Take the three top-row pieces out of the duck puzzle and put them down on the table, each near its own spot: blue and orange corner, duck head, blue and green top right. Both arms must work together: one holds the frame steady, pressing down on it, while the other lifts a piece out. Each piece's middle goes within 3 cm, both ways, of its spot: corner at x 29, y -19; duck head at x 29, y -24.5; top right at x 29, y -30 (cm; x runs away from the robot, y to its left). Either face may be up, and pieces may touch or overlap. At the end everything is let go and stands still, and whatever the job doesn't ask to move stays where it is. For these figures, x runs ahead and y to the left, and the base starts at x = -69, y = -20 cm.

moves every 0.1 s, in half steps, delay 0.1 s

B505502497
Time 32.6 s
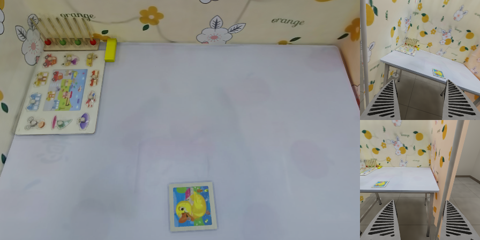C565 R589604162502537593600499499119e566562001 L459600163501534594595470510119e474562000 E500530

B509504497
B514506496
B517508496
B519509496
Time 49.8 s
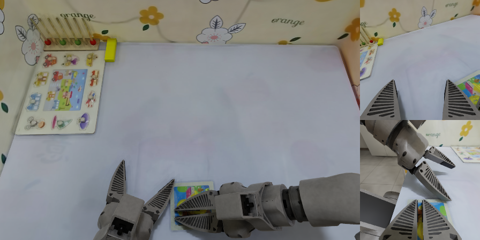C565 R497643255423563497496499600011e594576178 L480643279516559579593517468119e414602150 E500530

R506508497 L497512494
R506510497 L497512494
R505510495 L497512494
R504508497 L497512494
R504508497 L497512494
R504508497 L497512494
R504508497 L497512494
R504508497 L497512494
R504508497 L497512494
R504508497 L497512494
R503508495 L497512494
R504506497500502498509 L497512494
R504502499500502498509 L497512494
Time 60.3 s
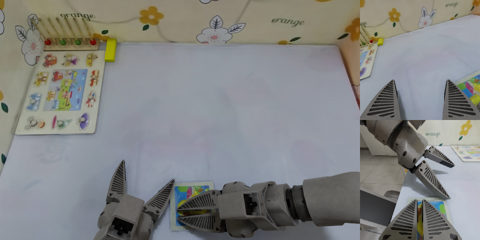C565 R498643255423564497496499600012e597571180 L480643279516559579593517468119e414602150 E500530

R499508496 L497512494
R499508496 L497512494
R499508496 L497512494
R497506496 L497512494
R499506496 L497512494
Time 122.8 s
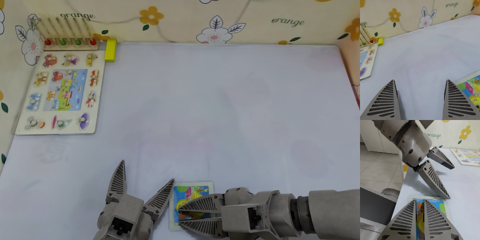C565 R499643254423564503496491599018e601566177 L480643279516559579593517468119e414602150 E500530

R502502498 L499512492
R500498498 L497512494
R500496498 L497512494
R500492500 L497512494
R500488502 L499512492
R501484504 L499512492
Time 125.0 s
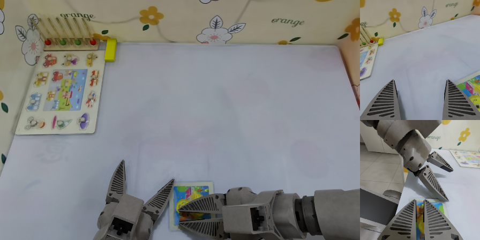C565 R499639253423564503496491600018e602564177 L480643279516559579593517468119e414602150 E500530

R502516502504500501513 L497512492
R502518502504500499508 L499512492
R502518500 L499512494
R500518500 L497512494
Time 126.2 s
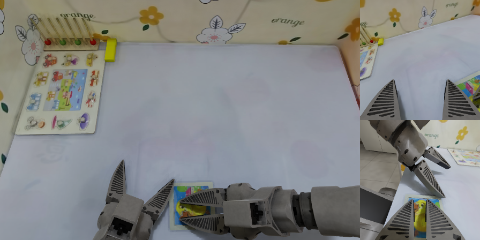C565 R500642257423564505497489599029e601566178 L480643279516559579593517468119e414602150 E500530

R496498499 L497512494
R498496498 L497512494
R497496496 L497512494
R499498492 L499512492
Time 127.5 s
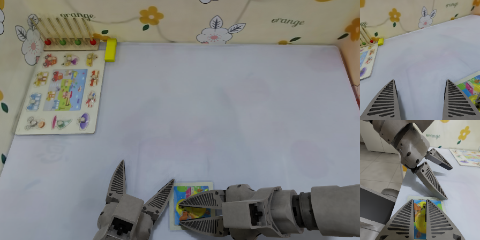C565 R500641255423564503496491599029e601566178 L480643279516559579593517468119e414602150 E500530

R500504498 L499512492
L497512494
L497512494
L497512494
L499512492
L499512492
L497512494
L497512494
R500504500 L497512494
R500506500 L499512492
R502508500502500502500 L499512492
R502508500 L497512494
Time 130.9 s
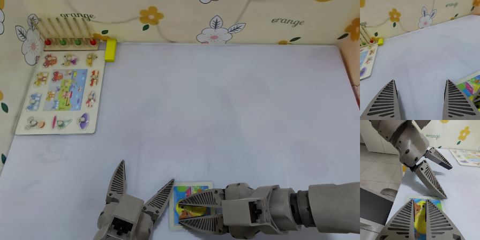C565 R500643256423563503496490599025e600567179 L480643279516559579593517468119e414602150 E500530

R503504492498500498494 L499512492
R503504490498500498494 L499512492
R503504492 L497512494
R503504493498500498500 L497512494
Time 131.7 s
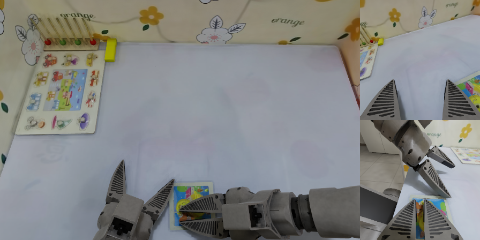C565 R500643253423564501496493600018e601566178 L480643279516559579593517468119e414602150 E500530

R501504492494500499500 L497512494
R501504494 L497512494
R502502498 L497512492
L497512492
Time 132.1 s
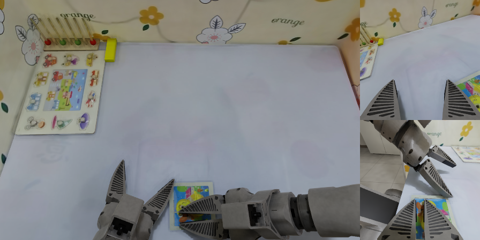C565 R500643253423564500496496600018e600566178 L480643279516559579593517468119e414602150 E500530

R502502498 L499512494
L499512494
L497512494
L497512494
L499512492
L497512492
L497512494
L499512494
L499512494
L497512494
R500502500496500501500 L497512494
R502502502492500501500 L497512492
R501504504492500499500 L497512492
R501504504492500499500 L499512494
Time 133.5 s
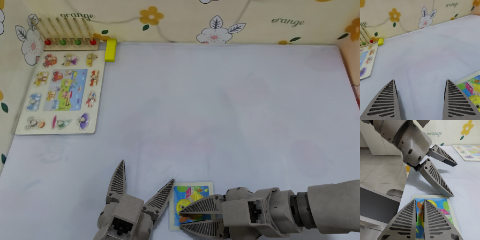C565 R500643252423564497496500600018e600567180 L480643279516559579593517468119e414602150 E500530

R501502504492500499500 L499512494
R503504504492500499500 L497512494
R503504504492500499500 L497512494
R503506504494500499500 L497512492
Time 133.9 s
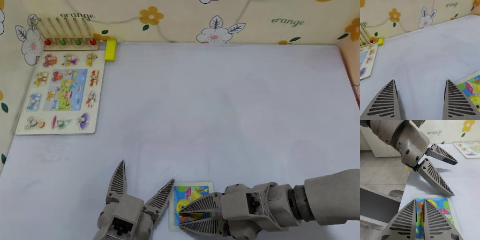C565 R500643252423564493495505600018e598567182 L480643279516559579593517468119e414602150 E500530

R503506504 L497512492
R503506504 L499512494
R503504504 L499512494
R500504502 L497512494
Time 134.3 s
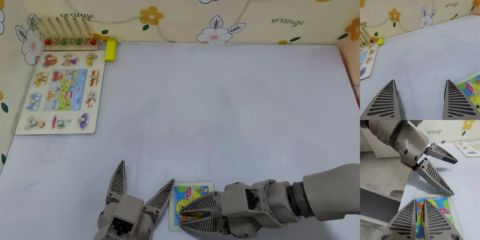C565 R500644253424564491495507600019e597567183 L480643279516559579593517468119e414602150 E500530

R500504502 L497512494
L497512494
L497512494
L499512494
L499512494
L497512494
L497512494
L497512494
L497512494
R502504502502502500500 L497512494
R502504502504502501500 L497512494
R502504500506502501500 L499512494
R502504500 L499512494
R502504500504500499500 L497512494
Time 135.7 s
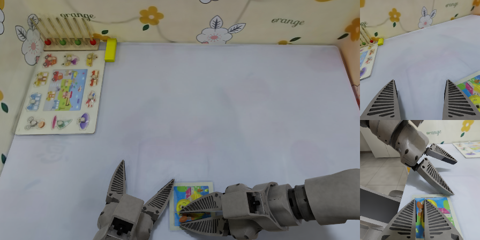C565 R500644253423564494496505600019e598567182 L480643279516559579593517468119e414602150 E500530

R502504500 L497512494
R502504500506498499495 L497512494
R502502500510498499495 L497512494
R502502500512500500500 L497512494
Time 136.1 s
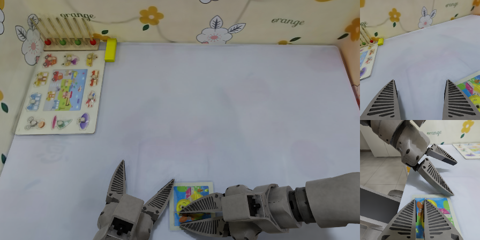C565 R500644252423564495496502600018e599567181 L480643279516559579593517468119e414602150 E500530

R504502499512500500506 L497512494
R504502497514500500500 L499512494
R504502497514500500500 L499512494
R504502497514500500500 L497512494
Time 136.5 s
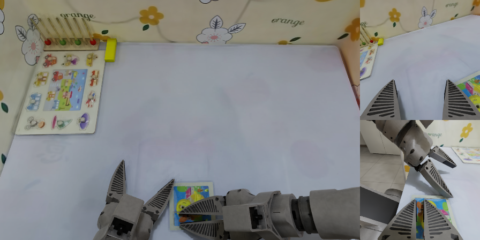C565 R500643252423563501496493600017e601566177 L480643279516559579593517468119e414602150 E500530

R504502497514500500500 L497512494
R504502499514500500500 L497512494
R504502499512500498500 L497512494
R504502499512500498500 L497512494
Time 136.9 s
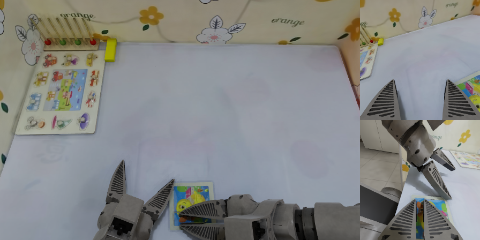C565 R500643252423563507496484599017e603565173 L480643279516559579593517468119e414602150 E500530

R504502499512500500500 L497512494
R502502500508500501500 L497512494
R502504500 L499512494
R502504500 L499512494
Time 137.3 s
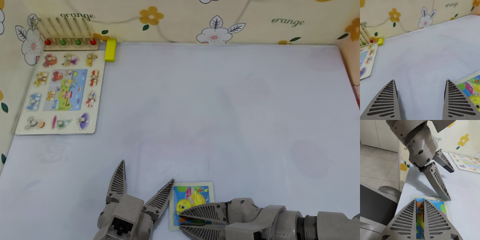C565 R500643252422562511497478597017e604564170 L480643279516559579593517468119e414602150 E500530

R504504499 L497512494
R504504499 L497512494
R502504500 L497512494
R502504502 L497512494
R504504501 L497512494
R504504499 L497512494
R502504500 L497512494
R502504502 L497512494
R504504501 L499512494
R504504499 L499512494
R503504504 L497512494
R503502508504498497500 L497512494
R505502509 L497512494
R506502513506500499500 L497512494
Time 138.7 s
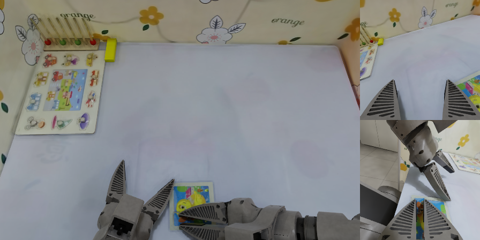C565 R500643252422562511496477597017e604564170 L480643279516559579593517468119e414602150 E500530

R507502517 L497512494
R507504519 L497512494
R507504519 L497512494
R507504519 L497512494
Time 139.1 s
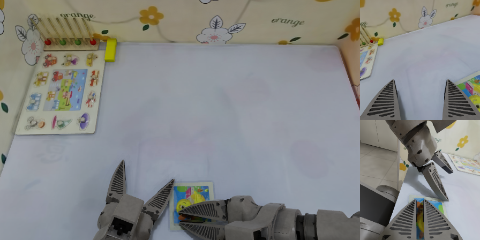C565 R500642253422561512496475597015e604565171 L480643279516559579593517468119e414602150 E500530

R507502519 L497512494
R507502519 L497512494
R508504515 L497512494
R508504511 L497512494
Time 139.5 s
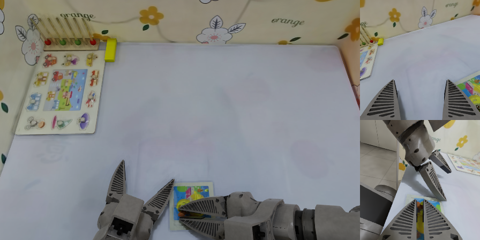C565 R499643255422561512495475597014e603565172 L480643279516559579593517468119e414602150 E500530

R508502511 L497512494
R508502511 L497512494
R508502511 L497512494
R508502511 L497512494
R508502511 L497512494
R508502511 L497512494
R508502511 L497512494
R508502511 L497512494
R508504511 L497512494
R508504511 L497512494
R508502511 L497512494
R507502509 L497512494
R507502509 L497512494
R505502507498502498514 L497512494
R505502507 L497512494
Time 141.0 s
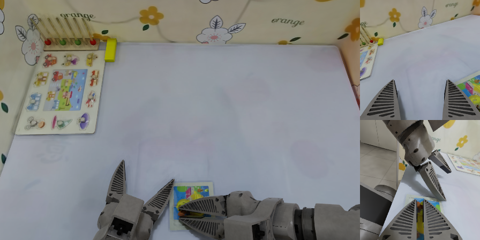C565 R499642256422561512496476597018e603566172 L480643279516559579593517468119e414602150 E500530

R503504504496500499500 L497512494
R502506500494500499494 L497512494
R502504502494500499494 L497512494
R503504504 L497512494
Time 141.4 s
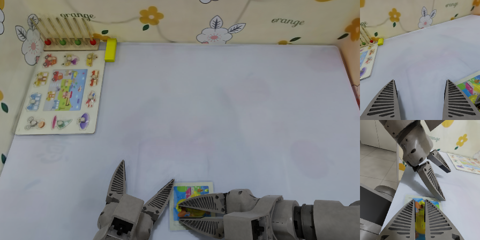C565 R499642256422562510496478597021e603566173 L480643279516559579593517468119e414602150 E500530

R503500508 L497512494
R503498508 L497512494
R501496508 L497512494
R501494506498502498500 L497512494
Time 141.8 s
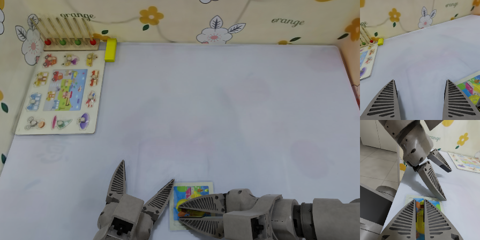C565 R499642256422562509495479598019e602566174 L480643279516559579593517468119e414602150 E500530

R501490506494500499500 L497512494
R501488504492500499500 L497512494
R499488504490500499512 L497512494
R496488503488500502512 L497512494
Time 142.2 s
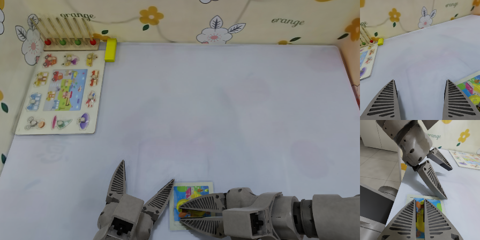C565 R500642255423564506495485599021e602566176 L480643279516559579593517468119e414602150 E500530

R497492505488500502507 L497512494
R496496503490500501500 L497512494
R497494505 L497512494
R497494505 L497512494
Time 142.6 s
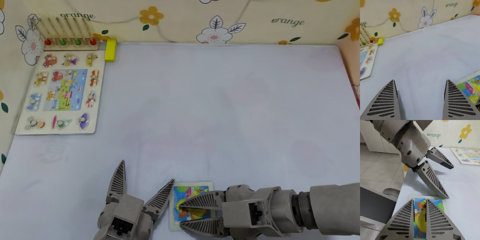C565 R500642255423564501495493600029e601566179 L480643279516559579593517468119e414602150 E500530

R497494505 L497512494
R497496505 L497512494
R497496505 L497512494
R498496502 L497512494
R498496502 L497512494
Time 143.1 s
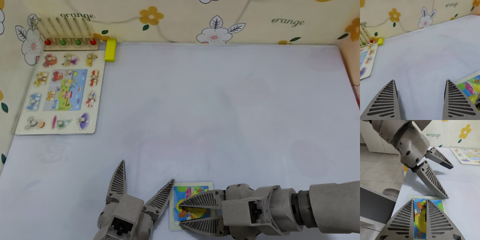C565 R500642255423564501495493600029e600566179 L480643279516559579593517468119e414602150 E500530

R498496502 L497512494
L497512494
L497512494
L497512494
L497512494
L497512494
R500504498502500500500 L497512494
R499508496506500499500 L497512494
R500512498 L497512494
R501514496 L497512494
R504516497 L497512494
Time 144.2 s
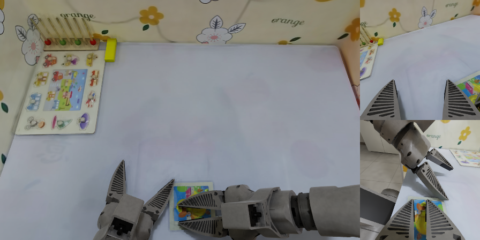C565 R499642255423564502495490599029e601566178 L480643279516559579593517468119e414602150 E500530

R504518499 L497512494
R504514499 L497512494
R502512498 L497512494
R501510496500502500496 L497512494
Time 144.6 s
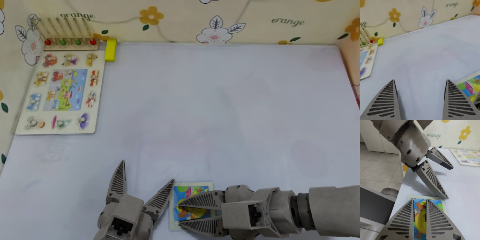C565 R499643255423564503495490599029e601566178 L480643279516559579593517468119e414602150 E500530

R501510496 L497512494
R501510496 L497512494
R501508496 L497512494
R502506498 L497512494
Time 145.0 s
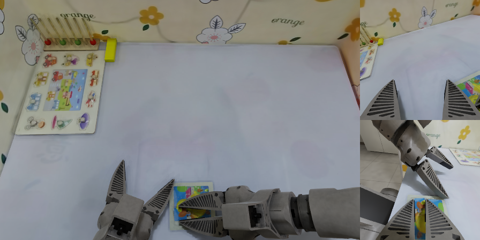C565 R499643255423563503496490599026e601567177 L480643279516559579593517468119e414602150 E500530

R502506498 L497512494
R502506498 L497512494
R502504498 L497512494
R502504498 L497512494
R502504498 L497512494
L497512494
R502504500498500498492 L497512494
R502504500498500498492 L497512494
R502502500500500498495 L497512494
R502502500500500500495 L497512494
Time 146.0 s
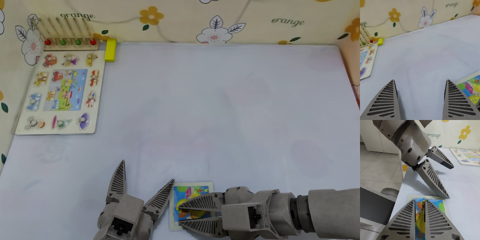C565 R499643255423564503496490599023e601567177 L480643279516559579593517468119e414602150 E500530

R502502502500500500495 L497512494
R502502502500500500505 L497512494
L497512494
L497512494
L497512494
L497512494
L497512494
L497512494
L497512494
L497512494
L497512494
L497512494
L497512494
L497512494
R500498500 L497512494
R500496500 L497512494
R500492502 L497512494
R500488502 L497512494
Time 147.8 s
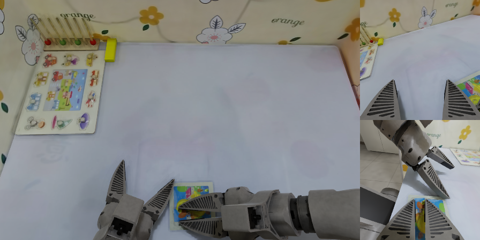C565 R499643254423564503496490599023e601566177 L480643279516559579593517468119e414602150 E500530

R501478504 L497512494
R499470504 L497512494
R497474507 L497512494
R497484507 L497512494
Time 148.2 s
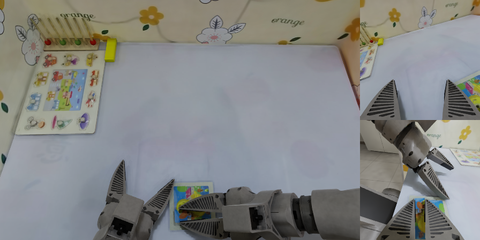C565 R500641254423564503496490599023e602565177 L480643279516559579593517468119e414602150 E500530

R497488507 L497512494
R497488505 L497512494
R498492502 L497512494
R500496502 L497512494
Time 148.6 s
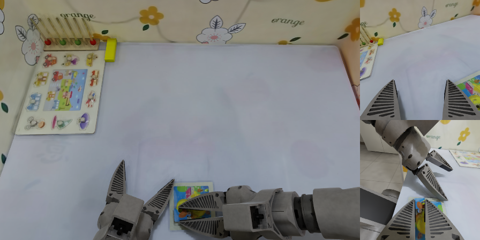C565 R499640254423564503496490599023e602565177 L480643279516559579593517468119e414602150 E500530

L497512494
L497512494
L497512494
L497512494
L497512494
L497512494
L497512494
R509478533498516500500 L497512494
R517456564498530500500 L497512494
R523466576498532500500 L497512494
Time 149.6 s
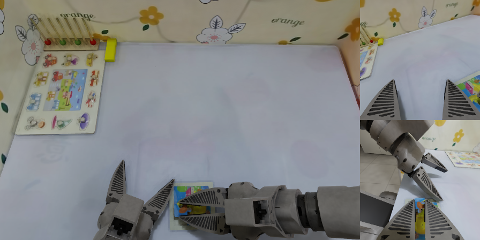C565 R501635261423563511506491599023e603564177 L480643279516559579593517468119e414602150 E500530

R520484572498530500500 L497512494
R517494562498526500500 L497512494
R517496562498524498500 L497512494
R516496568498526500500 L497512494
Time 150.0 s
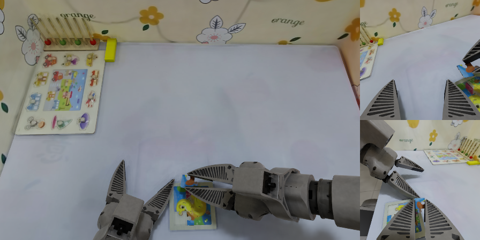C565 R505632274426563524525493597023e603563178 L480643279516559579593517468119e414602150 E500530

R513498565500524500500e487518510 L497512494
R515504564498524500500e484522512 L497512494
R513516561494526501500 L497512494
R512512559496526501500 L497512494
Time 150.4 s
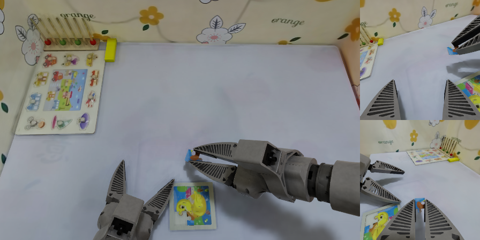C565 R507630287430563535540493591023e601564180 L480643279516559579593517468119e414602150 E500530

R513508561498524500500 L497512494
R516510566498526500500 L497512494
R515508563498524500500 L497512494
R513510563498524500500 L497512494
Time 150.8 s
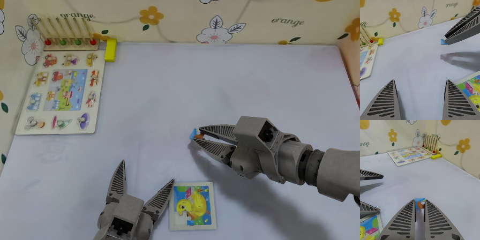C565 R511630300437562546556494583023e598567184 L480643279516559579593517468119e414602150 E500530

R514512569496528501500 L497512494
R511510561496524501500e463528525 L497512494
R511510561498524500500e459530526 L497512494
R511524561496526501500 L497512494
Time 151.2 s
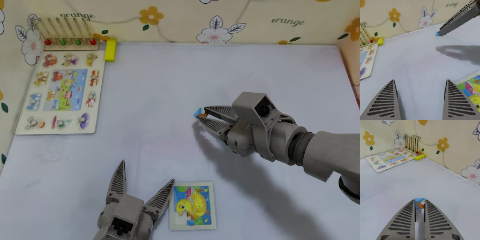C565 R515630316447562558571495570023e591571190 L480643279516559579593517468119e414602150 E500530

R508522555496524501500 L497512494
R510516559498524500500 L497512494
R512514567498526500500 L497512494
R509514561498524500500 L497512494
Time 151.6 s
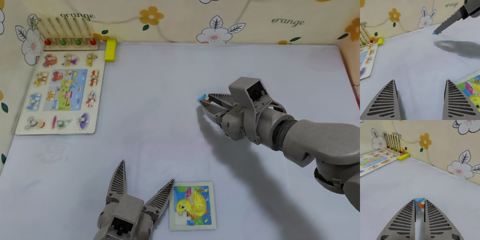C565 R517633327457563565581497558023e584574194 L480643279516559579593517468119e414602150 E500530

R507514562498524502500 L497512494
R512518567496526503500 L497512494
R509518559496524501500 L497512494
R506524556498524500500e428512533 L497512494
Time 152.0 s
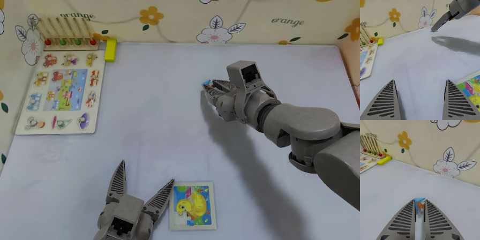C565 R521635340468563570591498542023e573576201 L480643279516559579593517468119e414602150 E500530

R503530552498522500500e427512527 L497512494
R499540538496520501500 L497512494
R500524530498514500500 L497512494
R499512518502506500500 L497512494
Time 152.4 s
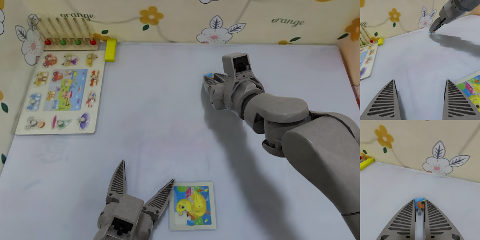C565 R522641350479565573596500528023e561577207 L480643279516559579593517468119e414602150 E500530

R501512508 L497512494
R502518502 L497512494
R499526496 L497512494
R497520496 L497512494
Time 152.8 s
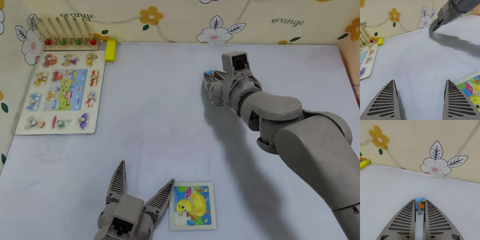C565 R523642352480564575596500526023e559577208 L480643279516559579593517468119e414602150 E500530

R497514496 L497512494
R497508496500500498514 L497512494
R497508496500500498514 L497512494
R497508496500500498510 L497512494
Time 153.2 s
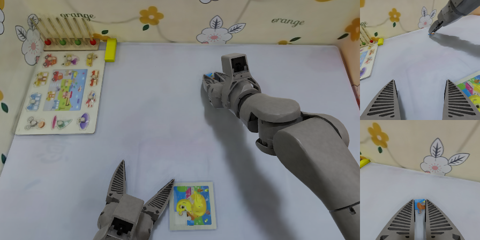C565 R523643351480564574596500526034e558578207 L480643279516559579593517468119e414602150 E500530

R500506498 L497512494
R500504500 L497512494
L497512494
L497512494
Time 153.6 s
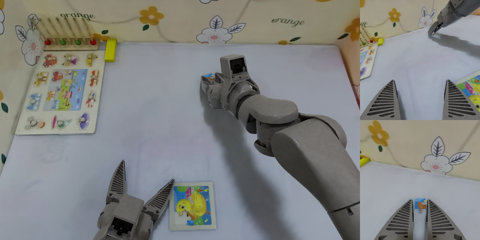C565 R522644351480564574596499527035e558578207 L480643279516559579593517468119e414602150 E500530

R502500500 L497512494
R500498500 L497512494
R500480500 L497512494
R502464500 L497512494
